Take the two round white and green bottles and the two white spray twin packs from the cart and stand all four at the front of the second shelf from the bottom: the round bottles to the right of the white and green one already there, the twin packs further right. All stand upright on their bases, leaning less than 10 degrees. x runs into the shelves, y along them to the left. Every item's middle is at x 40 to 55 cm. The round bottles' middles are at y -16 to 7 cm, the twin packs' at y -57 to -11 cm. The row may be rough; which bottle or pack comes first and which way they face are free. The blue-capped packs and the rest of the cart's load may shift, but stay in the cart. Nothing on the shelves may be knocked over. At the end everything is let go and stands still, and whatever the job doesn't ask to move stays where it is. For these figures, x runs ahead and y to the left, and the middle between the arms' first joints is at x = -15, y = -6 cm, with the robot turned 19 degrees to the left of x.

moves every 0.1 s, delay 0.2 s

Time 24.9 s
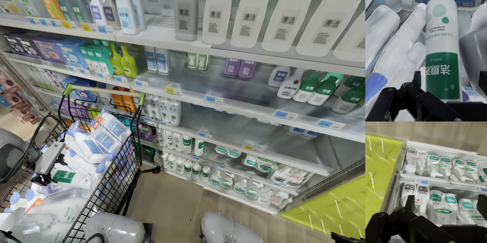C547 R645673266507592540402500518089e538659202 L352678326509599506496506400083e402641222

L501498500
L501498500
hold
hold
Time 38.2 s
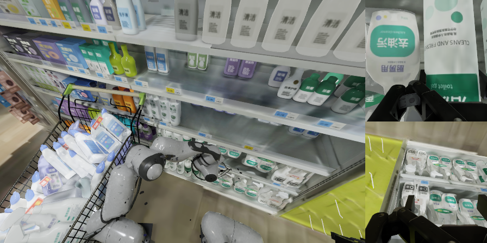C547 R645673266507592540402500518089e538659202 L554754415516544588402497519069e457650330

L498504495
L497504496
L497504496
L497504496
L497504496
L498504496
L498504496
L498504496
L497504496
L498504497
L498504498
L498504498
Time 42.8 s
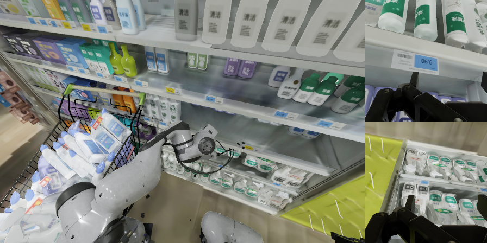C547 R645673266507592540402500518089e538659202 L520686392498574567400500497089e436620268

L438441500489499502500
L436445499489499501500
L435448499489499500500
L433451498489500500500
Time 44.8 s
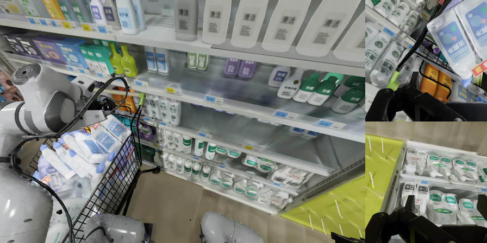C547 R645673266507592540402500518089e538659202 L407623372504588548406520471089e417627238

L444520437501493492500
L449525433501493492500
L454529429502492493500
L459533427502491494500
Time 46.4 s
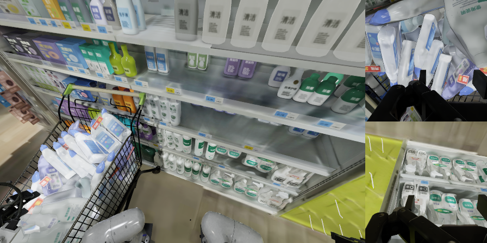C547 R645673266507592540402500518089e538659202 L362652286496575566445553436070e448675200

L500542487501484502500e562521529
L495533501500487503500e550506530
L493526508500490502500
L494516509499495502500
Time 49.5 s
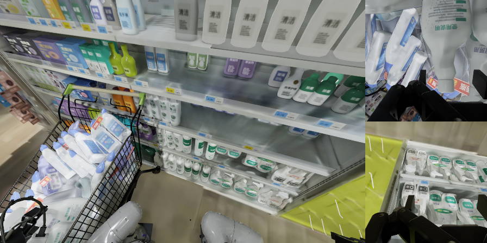C547 R645673266507592540402500518089e538659202 L362670281479572566461556427070e477683213

L491537525e517487521
L492531521e514484520
L492525515
L492522510
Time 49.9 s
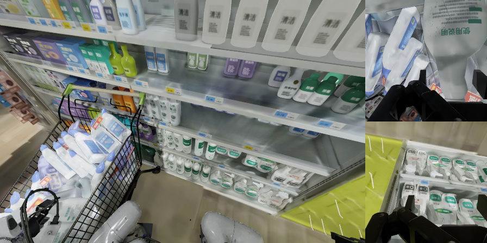C547 R645673266507592540402500518089e538659202 L361679290478572566461556427070e480682216

L494516506e509487515
L496512504e507490512
L497509502500500500460
L498508501499499500460
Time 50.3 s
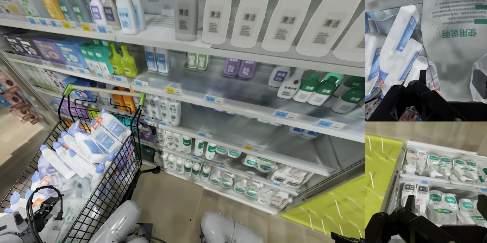C547 R645673266507592540402500518089e538659202 L359683293479571567461557427070e482679219

L498508501499500501460
L499508501499500500460
L500506504499501500460
L500506504499501500460
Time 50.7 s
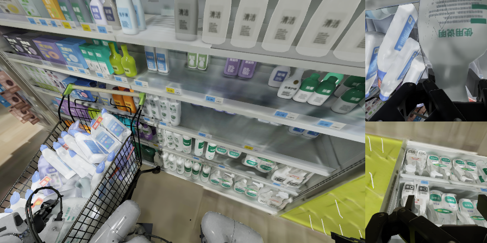C547 R645673266507592540402500518089e538659202 L359684292478571567462557427049e483677221

L500506504499501500460
L501506504
L501506504
L501506504
L501506503
L503501504497501503490
L504496504495502507490
L507488505492502513490
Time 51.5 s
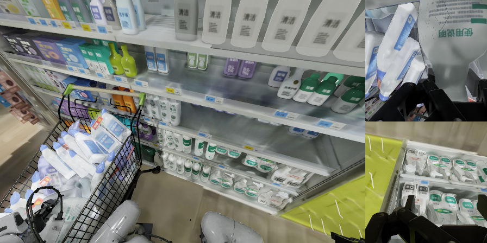C547 R645673266507592540402500518089e538659202 L358684293477571567462556427049e484677221

L509481504489503518490e519514518
L511472502488503522490e523519520
L512464499488502525490
L510454497488501526490
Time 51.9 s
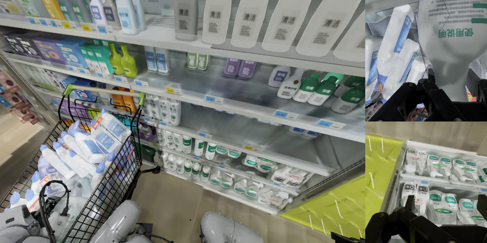C547 R645673266507592540402500518089e538659202 L359683295473574561455547424049e485677223

L508443498490501527490
L506431500491502526490e509513508
L504422501492502526490e505504506
L503418501494502524490
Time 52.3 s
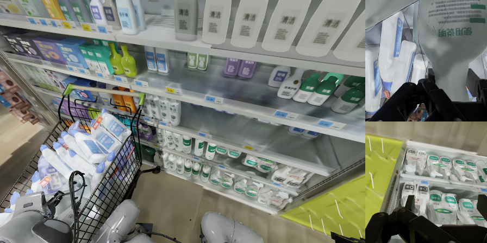C547 R645673266507592540402500518089e538659202 L362677297461576551445525420049e490680229

L502418501495502522490
L503428500497502517490
L502436499498502514490
L501448498500502510490
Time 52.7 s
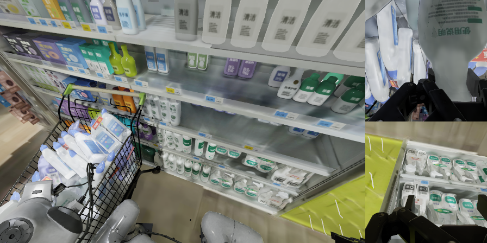C547 R645673266507592540402500518089e538659202 L363665299448573545441507420048e492680231

L500456497501501508490e496491499
L500460496501501507490e497492499
L500462496502501507490
L500462496502500507490
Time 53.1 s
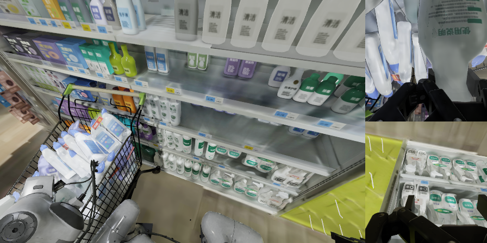C547 R645673266507592540402500518089e538659202 L363660300445571543440502420048e492679231

L500462495502500507490
L501465495502500506490
L501472496502500505490
L501482498
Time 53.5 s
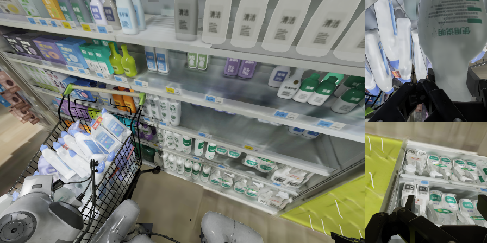C547 R645673266507592540402500518089e538659202 L363656300443570544440501420048e492679231

L500492499
hold
L499502501
L499503500
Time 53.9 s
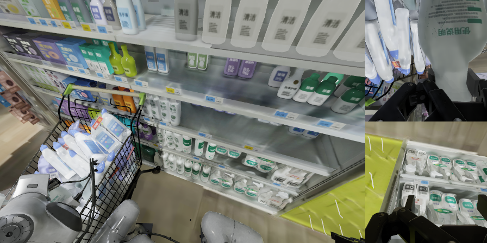C547 R645673266507592540402500518089e538659202 L363650299440567545440500420048e491678231

L500502500
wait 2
L500497501498503500490
L499492503496506501490
L493480513493512501490
L488469521491517502490
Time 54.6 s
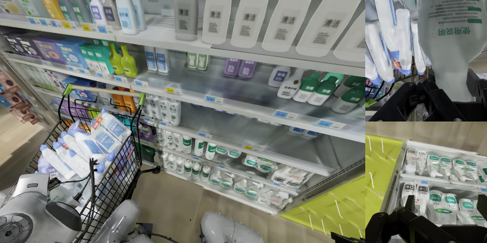C547 R645673266507592540402500518089e538659202 L363650299441567545438499421048e490677230

L478455534491522501490
L469446545492525500490
L464439554494525499490
L462435560496525498490
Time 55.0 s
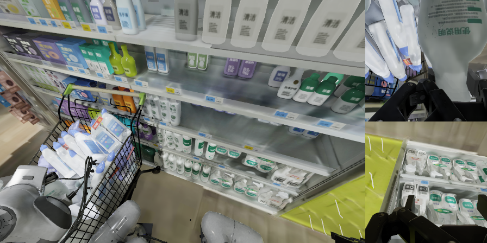C547 R645673266507592540402500518089e538659202 L362642306446568550427492432048e482667226

L466433563498523498490
L471431563499521498490
L480430561499519499490
L488430559500518499490
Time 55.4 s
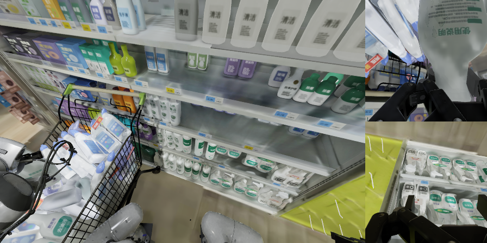C547 R645673266507592540402500518089e538659202 L353625323460569560413490452048e462646225

L499430556499517499490
L507431554499516498490
L516431551499515498490
L522432550500514499490
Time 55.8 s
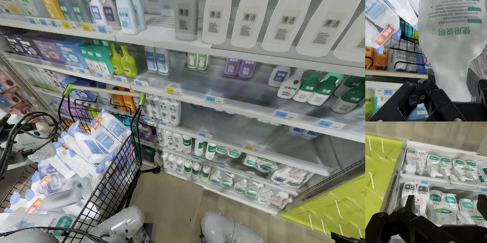C547 R645673266507592540402500518089e538659202 L351606343470568567406490469048e444632234

L530435548500512499490
L537437546499511500490
L546442543499509500490
L552445541499507499490
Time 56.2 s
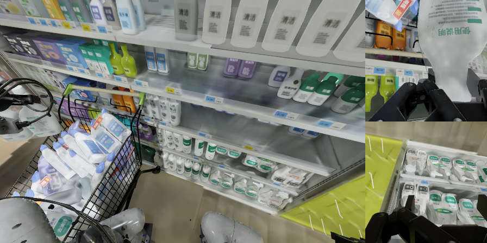C547 R645673266507592540402500518089e538659202 L359588360481566572402490483048e433624246

L558451537499505499490
L561455534499504499490
L565461529499503499490
L566466526498502499490
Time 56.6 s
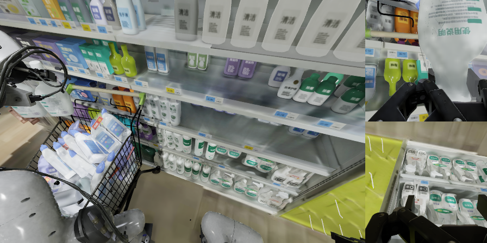C547 R645673266507592540402500518089e538659202 L377573374487566574401488494048e428620259

L567473522
L566479519498498501490
L566485515498497501490
L566490512498497501490
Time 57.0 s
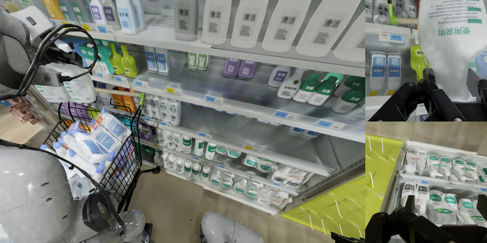C547 R645673266507592540402500518089e538659202 L403564384494566575401489501048e427619270

L566496509498497501490
L565500508498496501490
L565506506498496501490
L565511504498496501490
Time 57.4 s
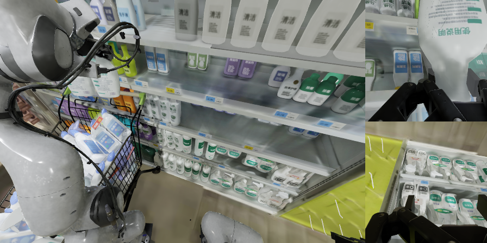C547 R645673266507592540402500518089e538659202 L429562388495567574401488505048e430619277

L564516502498496501490
L562520500498496501490e510502506
L560525499498495502490
L560531498498495502490
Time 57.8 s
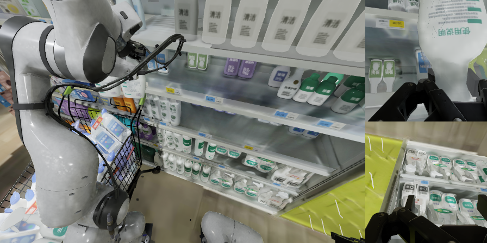C547 R645673266507592540402500518089e538659202 L456565390497568573401488507048e434619281

L560536497498495503490
L558539497499495503490
L556541497500494504490
L554543498501494504490
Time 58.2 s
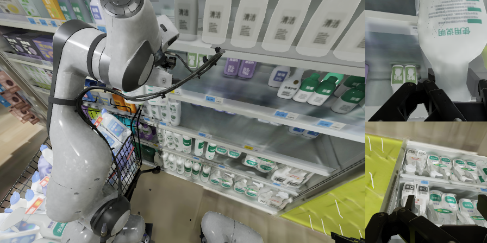C547 R645673266507592540402500518089e538659202 L480574388500571570401490510048e437620280

L551546497502494504490
L549548497503495504490
L545551496503495505490
L541553495504494505490
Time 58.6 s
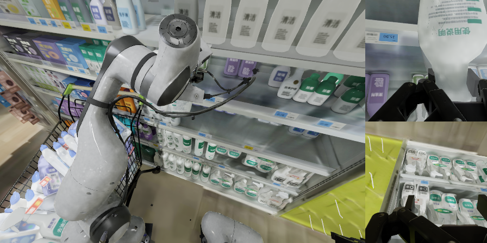C547 R645673266507592540402500518089e538659202 L504588385503573568401492513048e439620278

L538555494505494505490
L536556494505495505490
L533558495506495504490
L530559495506495504490
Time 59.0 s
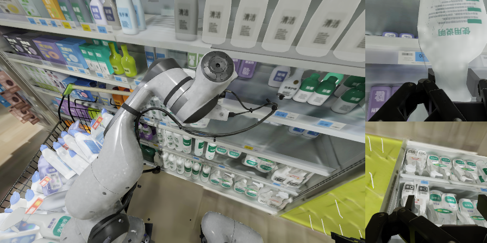C547 R645673266507592540402500518089e538659202 L526604381506574567402493516048e441620276

L527561497507495504490
L526562497507496504490
L525564498508496503490
L524565500508497503490
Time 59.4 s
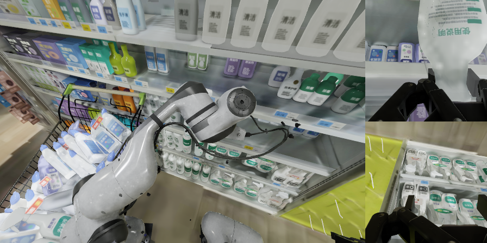C547 R645673266507592540402500518089e538659202 L544624376509573568402494519048e442620275

L523566501509497503490
L522567502509498502490
L521568503509499501490
L520568504510499501490
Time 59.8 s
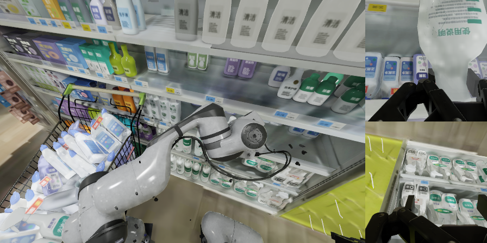C547 R645673266507592540402500518089e538659202 L559645370512571569403495522048e443621277

L518569505511500501490
L518570506511500500490
L519571507512501499490
L519571509512502499490
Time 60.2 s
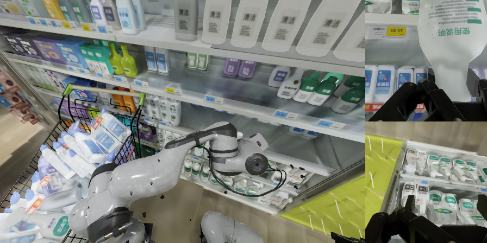C547 R645673266507592540402500518089e538659202 L572668366517567572403497526048e445622285

L519571511514503498490
L518570513515504498490
L517569517518505497490
L516566520520505496490
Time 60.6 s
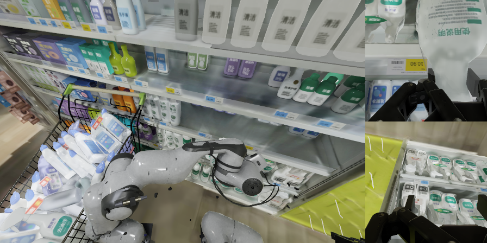C547 R645673266507592540402500518089e538659202 L582693362524561575405499532048e451627299

L514555524522506495490
L511545527524506494490
L506526531524504494490
L503511534525503494490
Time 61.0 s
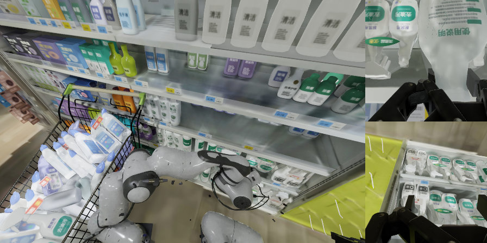C547 R645673266507592540402500518089e538659202 L591719362535551578409500541048e460636311

L499494532523501495490
L498481530521500495490
L496471525517498496490
L495465522515498497490
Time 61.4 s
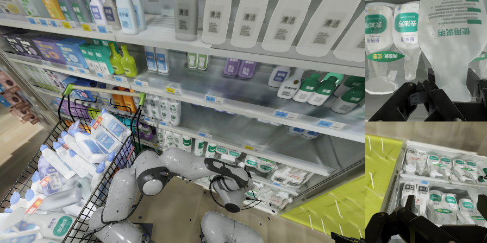C547 R645673266507592540402500518089e538659202 L595734366543540581412498547048e466645317

L493463519514497497490
L492463518513497498490e497486485
L490465518513497498490
L490466518513497498490
